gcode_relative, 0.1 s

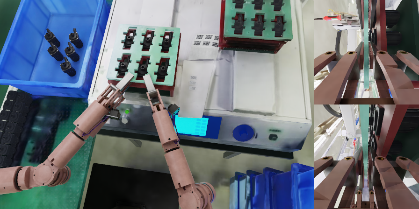R 457 -137 307, 90 44 -2, -1 -1 -100, 8. L 458 -81 306, 87 -50 -1, -2 0 -100, 8. Camera 202 -239 875, 31 11 -94, 14 -99 -7

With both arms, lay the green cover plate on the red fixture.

T1 G91 G1 X-0.1 Y-0.1 Z-0.9 A0.0 B0.0 C0.0 S0.0
T2 G91 G1 X0.0 Y-0.1 Z-0.9 A0.0 B0.0 C0.0 S0.0
